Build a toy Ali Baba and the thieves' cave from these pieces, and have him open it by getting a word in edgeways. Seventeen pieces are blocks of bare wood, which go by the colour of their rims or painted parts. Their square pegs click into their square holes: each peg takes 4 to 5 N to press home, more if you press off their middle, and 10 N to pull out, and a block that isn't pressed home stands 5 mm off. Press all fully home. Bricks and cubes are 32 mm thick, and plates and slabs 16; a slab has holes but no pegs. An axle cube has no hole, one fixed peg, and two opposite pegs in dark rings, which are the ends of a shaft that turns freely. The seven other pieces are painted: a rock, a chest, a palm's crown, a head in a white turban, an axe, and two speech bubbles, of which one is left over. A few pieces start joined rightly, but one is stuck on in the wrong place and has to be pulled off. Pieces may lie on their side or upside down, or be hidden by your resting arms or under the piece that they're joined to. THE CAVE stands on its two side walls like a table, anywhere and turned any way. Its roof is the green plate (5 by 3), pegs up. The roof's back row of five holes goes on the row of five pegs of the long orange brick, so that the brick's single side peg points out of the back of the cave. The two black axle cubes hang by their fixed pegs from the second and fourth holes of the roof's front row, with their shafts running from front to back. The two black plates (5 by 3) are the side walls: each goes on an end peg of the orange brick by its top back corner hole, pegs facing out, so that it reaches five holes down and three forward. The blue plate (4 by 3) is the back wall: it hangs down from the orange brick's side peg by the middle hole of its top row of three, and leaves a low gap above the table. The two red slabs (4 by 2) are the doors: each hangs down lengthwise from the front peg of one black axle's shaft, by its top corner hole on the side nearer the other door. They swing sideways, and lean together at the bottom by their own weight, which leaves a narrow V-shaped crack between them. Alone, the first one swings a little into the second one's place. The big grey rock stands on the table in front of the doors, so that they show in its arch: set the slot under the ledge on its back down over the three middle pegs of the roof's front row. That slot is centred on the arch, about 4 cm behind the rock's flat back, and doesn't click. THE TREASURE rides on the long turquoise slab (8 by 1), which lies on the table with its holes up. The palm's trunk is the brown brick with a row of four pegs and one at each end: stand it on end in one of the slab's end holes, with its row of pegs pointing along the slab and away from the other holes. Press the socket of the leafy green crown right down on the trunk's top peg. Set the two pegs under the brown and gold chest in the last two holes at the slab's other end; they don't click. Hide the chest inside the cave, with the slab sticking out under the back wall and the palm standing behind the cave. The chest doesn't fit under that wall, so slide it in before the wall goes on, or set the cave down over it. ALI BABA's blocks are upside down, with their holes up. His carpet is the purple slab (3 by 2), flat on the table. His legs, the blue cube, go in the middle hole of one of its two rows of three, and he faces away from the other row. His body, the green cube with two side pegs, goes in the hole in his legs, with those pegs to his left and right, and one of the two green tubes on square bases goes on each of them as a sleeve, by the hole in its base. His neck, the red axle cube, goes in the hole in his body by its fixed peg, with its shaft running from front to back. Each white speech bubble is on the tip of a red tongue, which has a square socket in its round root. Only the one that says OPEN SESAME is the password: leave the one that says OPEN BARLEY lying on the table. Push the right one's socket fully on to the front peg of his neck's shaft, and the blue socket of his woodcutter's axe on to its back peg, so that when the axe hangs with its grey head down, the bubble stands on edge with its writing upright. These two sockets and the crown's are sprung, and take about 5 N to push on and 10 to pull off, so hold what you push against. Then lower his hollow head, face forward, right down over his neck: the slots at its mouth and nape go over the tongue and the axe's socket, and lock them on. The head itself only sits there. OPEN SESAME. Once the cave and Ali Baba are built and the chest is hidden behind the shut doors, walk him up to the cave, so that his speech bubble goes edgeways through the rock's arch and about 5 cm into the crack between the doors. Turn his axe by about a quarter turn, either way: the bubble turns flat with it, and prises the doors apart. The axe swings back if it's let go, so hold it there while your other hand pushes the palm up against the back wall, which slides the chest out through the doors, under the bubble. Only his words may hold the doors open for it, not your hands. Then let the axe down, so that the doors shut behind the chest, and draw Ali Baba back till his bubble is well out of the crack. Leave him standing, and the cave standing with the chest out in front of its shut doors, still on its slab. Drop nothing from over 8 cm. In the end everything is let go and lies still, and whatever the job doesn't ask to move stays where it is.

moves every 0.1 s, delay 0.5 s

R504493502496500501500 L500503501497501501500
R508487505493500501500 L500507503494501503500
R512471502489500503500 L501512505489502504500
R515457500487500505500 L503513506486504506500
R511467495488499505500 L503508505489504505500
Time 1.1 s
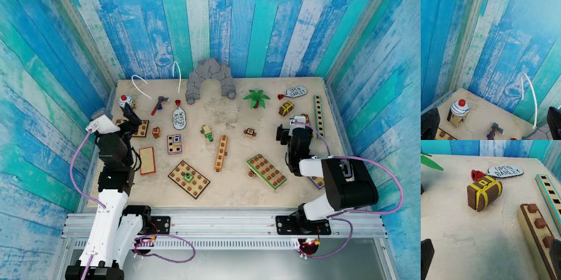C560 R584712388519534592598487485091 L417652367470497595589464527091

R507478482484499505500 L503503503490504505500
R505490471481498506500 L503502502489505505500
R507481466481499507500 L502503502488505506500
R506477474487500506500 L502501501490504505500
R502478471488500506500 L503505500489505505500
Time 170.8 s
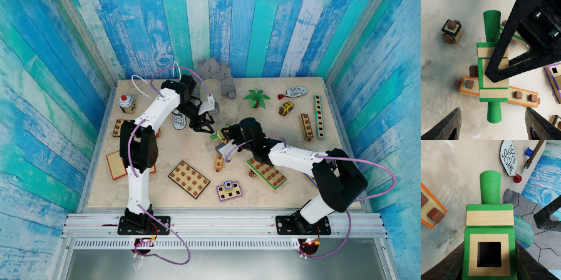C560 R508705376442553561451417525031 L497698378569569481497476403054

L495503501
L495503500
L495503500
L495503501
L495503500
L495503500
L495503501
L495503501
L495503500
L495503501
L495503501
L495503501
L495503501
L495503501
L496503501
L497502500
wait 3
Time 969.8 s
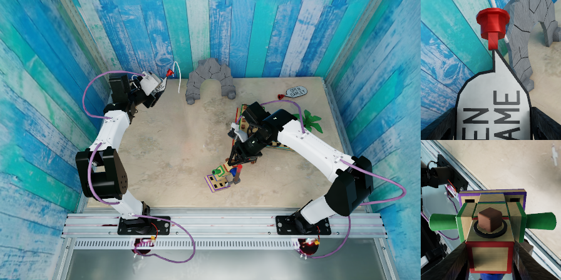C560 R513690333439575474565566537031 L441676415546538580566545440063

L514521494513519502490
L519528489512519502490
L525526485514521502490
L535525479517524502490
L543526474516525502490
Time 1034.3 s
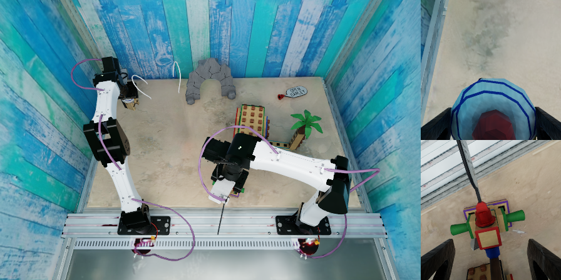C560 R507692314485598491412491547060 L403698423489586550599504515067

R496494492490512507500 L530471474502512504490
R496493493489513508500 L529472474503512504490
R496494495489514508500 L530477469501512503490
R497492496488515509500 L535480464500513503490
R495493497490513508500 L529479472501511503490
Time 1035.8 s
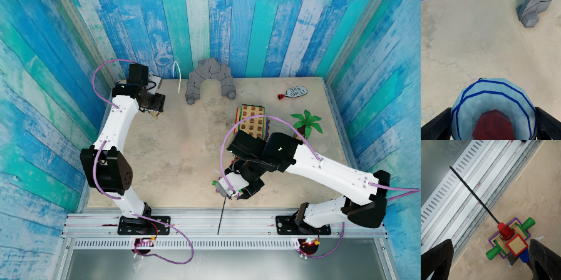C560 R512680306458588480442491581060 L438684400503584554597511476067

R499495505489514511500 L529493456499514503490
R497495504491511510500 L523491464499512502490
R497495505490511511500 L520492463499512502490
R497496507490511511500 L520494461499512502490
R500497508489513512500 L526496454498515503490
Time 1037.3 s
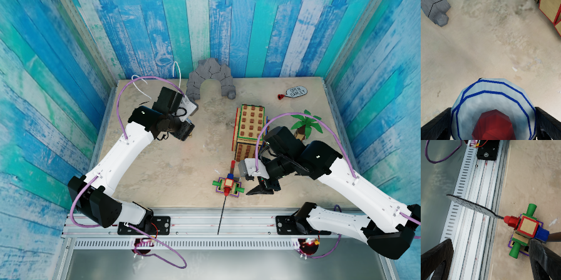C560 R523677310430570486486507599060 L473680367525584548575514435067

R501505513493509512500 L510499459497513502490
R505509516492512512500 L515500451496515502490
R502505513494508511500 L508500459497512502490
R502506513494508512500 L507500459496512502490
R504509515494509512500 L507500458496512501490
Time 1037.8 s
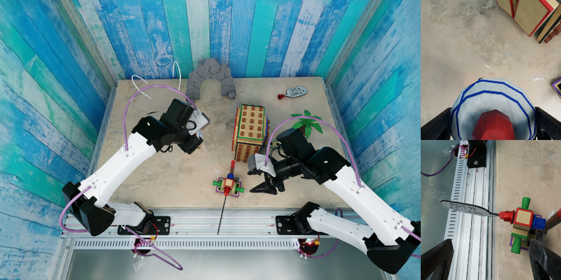C560 R526680313423564491500514599060 L481680355532585543564514425067

R508514517493511512500 L512501451495514501490
R504508513495507511500 L506500461495510501490
R504508513495507512500 L506500462495510501490
R506511514495508512500 L509500461494510500490
R509514515494509512500 L511500458494512500490
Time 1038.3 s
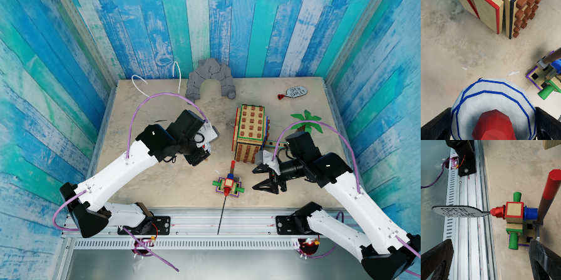C560 R531685317418558499515523596060 L489680342538586535549513414067

R508513514495508512500 L514501463493510500490
R507510512496507512500 L514502470492508500490
R506509511497505511500 L516502474491507500490
R502504508500502510500 L512499480492505499490
R501502507501501509500 L512496487493503497490
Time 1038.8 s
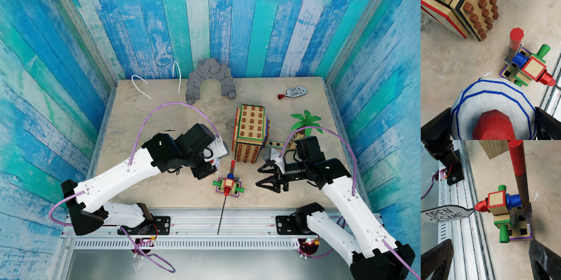C560 R535691321415553506526532591060 L496680331542586527536512408067

R501504506501501509500 L512493491494502496490
R503505507500502508500 L514494493494502496490
R503505506500502508500 L515493493495502495490
R501503506501501507500 L513491493496502495490
R500503505501500507500 L510491493497502494490
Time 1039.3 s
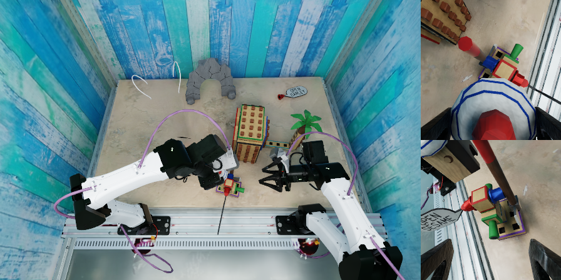C560 R539696324413547512534541585060 L502684323542589519528507404067

R500502505501500507500 L509494493497503495490
R502503505500501507500 L507497492497503495490
R501503505500501507500 L505499492497503496490
R500502503501500506500 L504500492496503497490
R499501502502499506500 L502501491496503498490
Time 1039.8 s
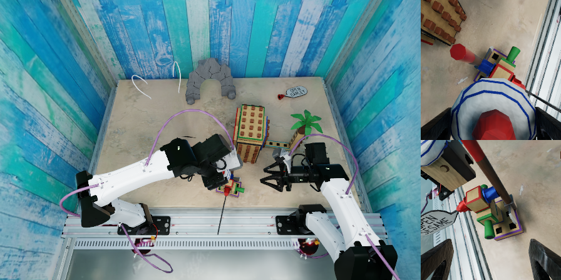C560 R541698325412545515536544582060 L505685323541590517529505404067

R499499503502499506500 L501500491496503498490
R499499503502499506500 L501500491496502498490
R498500502501499505500 L500501491496502498490
R498500502501499505500 L500501491496502499490
R498500502501499505500 L500500491496502499490
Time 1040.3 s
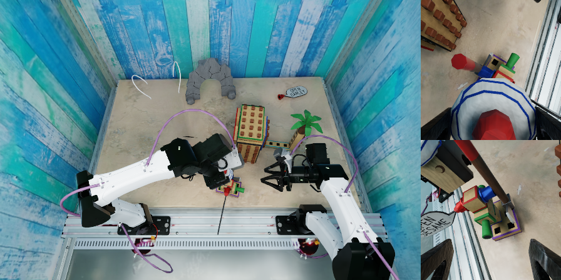C560 R542699326411544516537546581060 L506685324544588517528504404067

R499500502501499505500 L500499491497502498490
R499500503501499505500 L500499491497502498490
R498500502501499505500 L500499491496502498490
R498499502501499505500 L500499491496502499490
R498499502501499505500 L500499491496502499490
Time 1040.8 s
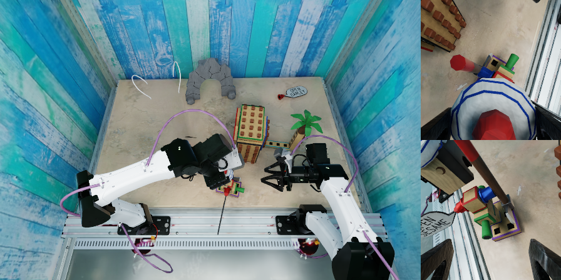C560 R542699326411543516537545581060 L507685324544588517528504404067

R498499502501499505500 L500499491496502499490
R498499502501499505500 L500499491496502499490
R499499502501500505500 L500499491496502498490
R499499502501500505500 L500499492497502499490
R499500502501500505500 L499499493
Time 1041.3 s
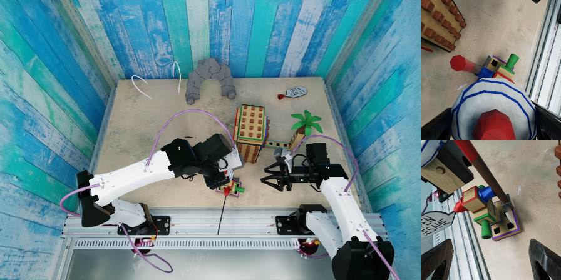C560 R542699326411543516537546581060 L507685324544588517528504404067

R499500502501500504500 L498499494
R499499502501500504500 L498499495
R499499502501500504500 L498499495
R499499502501500504500 L498499495
R499499502501500504500 L498499495
R499500502501500503500 L498499495
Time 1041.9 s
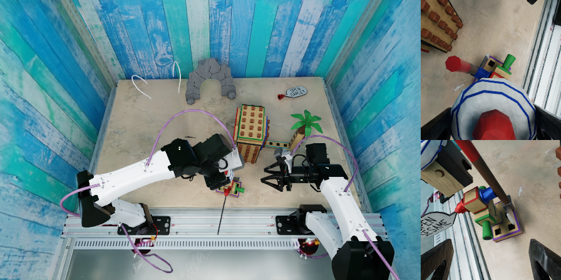C560 R542699326411542516536546581060 L507685323545588515528502404067

R499500502501500503500 L498499495
R499500502501500503500 L498499496
R499500501500500503500 L498499497
R499500501500500503500 L497499498
R499500501500500503500 L497500498
R500501501500500503500 L502500500500501499490
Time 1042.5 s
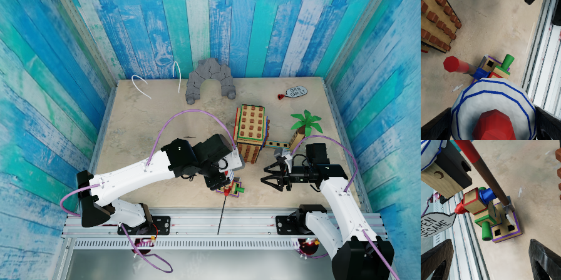C560 R542699326410542516536545582060 L507685322546588514527502404067

R500501501500500503500 L507500502
R499500501500500503500 L511501503500501498490
R499500501500500503500 L514501505
R499500501500500503500 L514500505500501497490
R499500501500500503500 L514499505501501497490
R499500501500500503500 L514498506501501496490
R499500501500500503500 L513498506501501496490
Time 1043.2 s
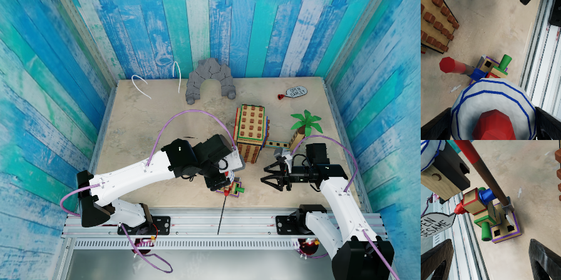C560 R542699327410542516536545582060 L508685322546588513526500404067

R500500501500500503500 L512501505501501497490
R500501501500500503500 L509502505502501497490
R500500501500500503500 L508504505
L506506504
L505506503
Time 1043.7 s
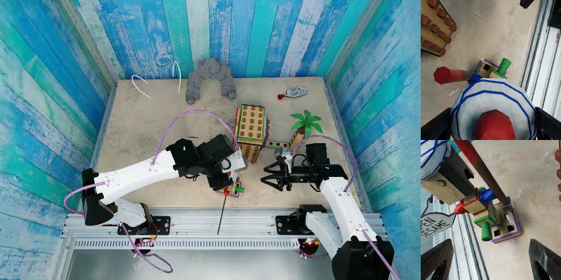C560 R542699327410542516536545582060 L510687322546588512526499403067

L504504503
L504502503
L504502503
L503502503
L503502503
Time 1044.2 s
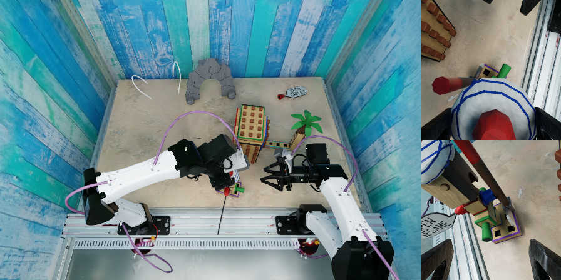C560 R542699327410541516535546582060 L512688323548587512526499403067

L503502503
L503502503
L503502503
L503502503
L502502502
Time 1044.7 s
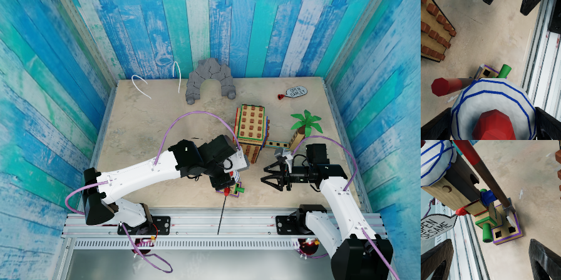C560 R542699327409539516534547582060 L512688323548587512526499403067

L501502502
L501502502
L500502501
L500502501
L500502501
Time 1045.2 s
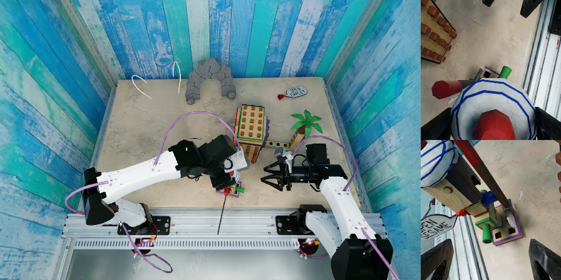C560 R542699327409539516534546582060 L513688323549586513526500403067

L500501501
L500501501
L500501501
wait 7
L501502501
L501503501499500501490
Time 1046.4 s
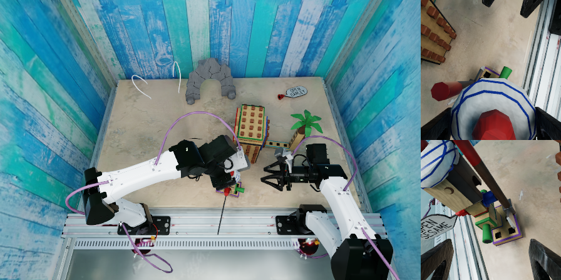C560 R542699327409539516534546582060 L513688323549586513525500403067

L501505501
L501505500
L502504499
L502504499500500501490
L502506500
L501506500
L501509501
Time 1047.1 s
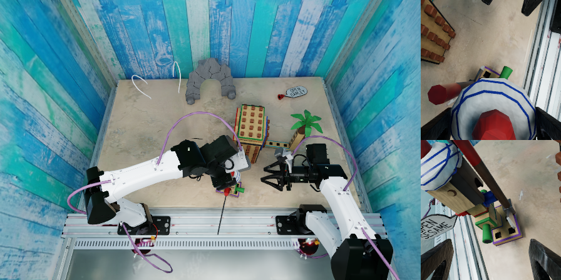C560 R542699327409539516534546582060 L513690323548587512525500403067

L501511501
L500500500500500500490
hold
L500499500
hold
L499500499
hold
L499501499
L498502499
L498504499
L499506499
L499508499
L499510499
L500500500
L500500500500500500490
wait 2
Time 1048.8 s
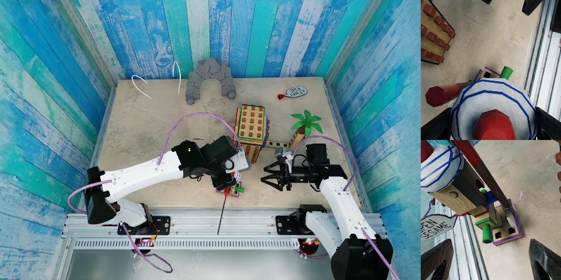C560 R542699327409539516534546582060 L513690323548587512524500403067

L500499500
L499497500500500499490
L499497499
L498497498
L498498497
L498498498
L498498498
L498498498
L498498498
L498498498
L498498498
L498498498
L498498498
L499497499
L499496499
L500495499
L500495499
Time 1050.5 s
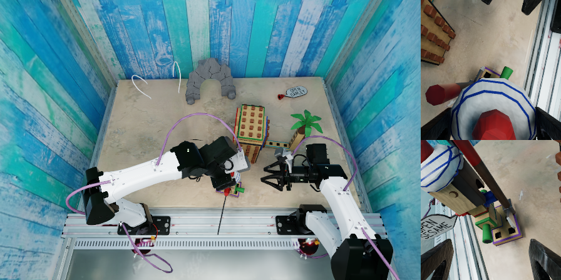C560 R542699327409539516534546582060 L513690323549586513524500403067

L500495499
L500495499
L500495499
L500495499
L500496499
L500496499
L500497499
L500498499
L500498500
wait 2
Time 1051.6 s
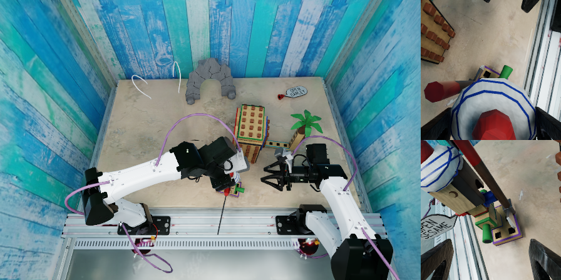C560 R542699327409539516534546582060 L512690323549586513524500403067

L500498499
L501501500500500501490
L501503500
L502506500499500502490
L502508501499500503490
L502510501499500503490
L503511501498500504490
L503513501498500504490
L503514501498500504490
L503514501498500504490
L503515501498500504490
L503517501498500504490
L503518501499500503490
L503519501499500503490
L503519501499500503490
L503517501
L503517501
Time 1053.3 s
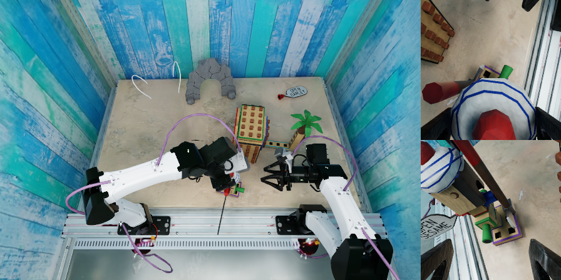C560 R542699327409539516534546582060 L513691323548587512524500403067

L503517501
L503517501
L503515502
L503513502
L503512502
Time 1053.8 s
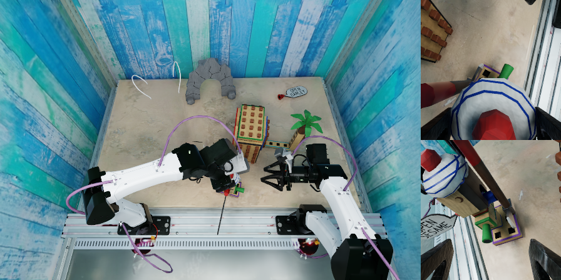C560 R542699327409539516534546582060 L512694323548587512524500403067

L503512502
L503512502
L502510501
L502507501
L501502501
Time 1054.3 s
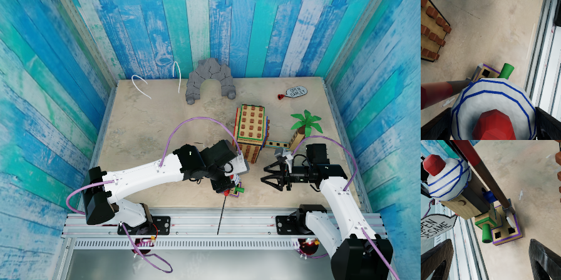C560 R542699327409539516534546582060 L513695323548587512524500403067

L501502501
L501502501
L501502501
L501502501
L501502501
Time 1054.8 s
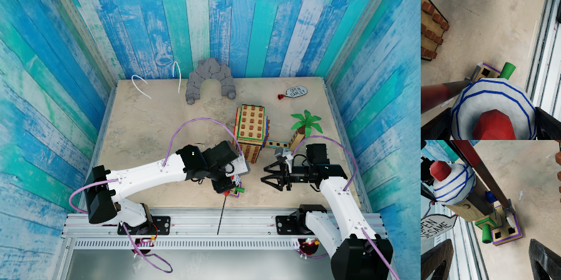C560 R542699327409539516534546582060 L513698323546588511524500403067

L501502501
L501502501
L500500500
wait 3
L499500500500500500524
L500500500500500500524
L499500500500500500521
L498500499
L496499499
L496500499
L496500499
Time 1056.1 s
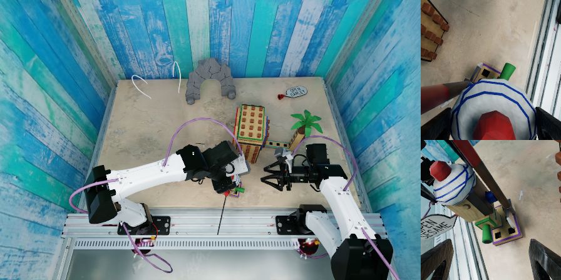C560 R542699327409539516534546582060 L514698323547588511524500403089

L495500499
L495500498
L495500498
L495500499
L495500498
L495500498
L495500498
L495500499
L495500499
L495500498
L495500499
L495500499
L495500498
L495500498
L495500498
L495500499
L495500499
L495500498
L495500498
L495500498
L496500499
L496499499
L496499499
L496500499
L491491498
L486482496
L481472495
L478461495
L482451502502498497500
L485449509503496496500
L490452523506491495500
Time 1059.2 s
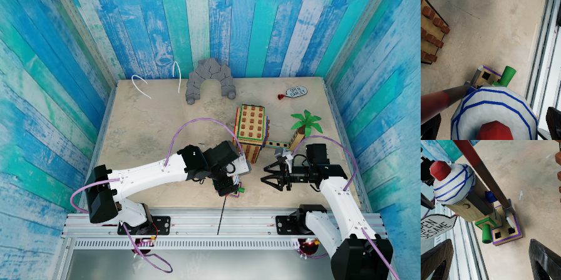C560 R542699327409539516534546582060 L514698323547588511524500403089

L493455537508486495500
L496463546509484494500
L498471550510482495500
L499481549509482496500
L503484551510481495500
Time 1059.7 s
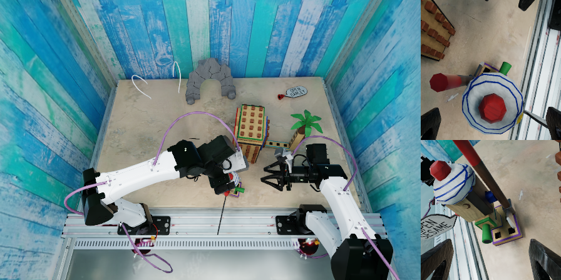C560 R542699327409539516534546582060 L511685324549586513526500403089

L505480555511481492500
L505478556512481491500
L504479558513480490500
L503480559513480489500
L503481558513480489500
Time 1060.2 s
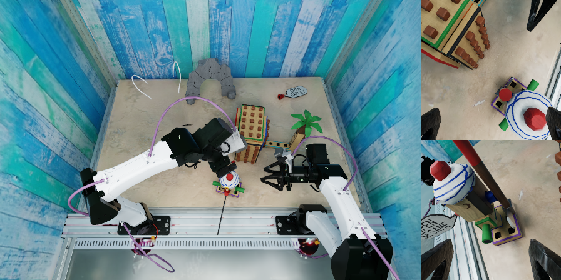C560 R542699327409539516534546582060 L511679338549582529541507409089

L500484559513480490500
L498487560513480490500
L496489558513480491500
L493493558512479491500
L490497557512479491500
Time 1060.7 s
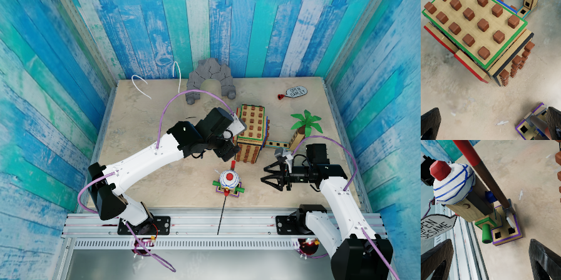C560 R542699327409539516534546582060 L512678356547575547559513420089

L488500555511480492500
L485501555511479492500
L483500555512479491500
L482500554512479491500
L479502553512479491500
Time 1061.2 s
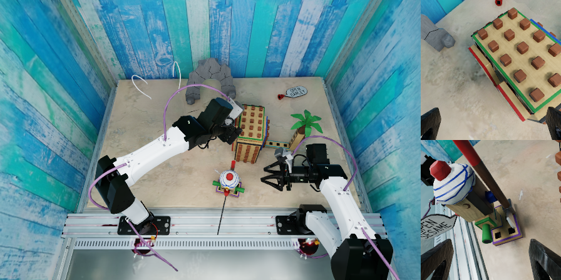C560 R542699327409539516534546582060 L512678374542565563574516435089

L477502553512479491500
L475503551512480491500
L472504550513480491500
L471506548513480491500
L469507547513479491500
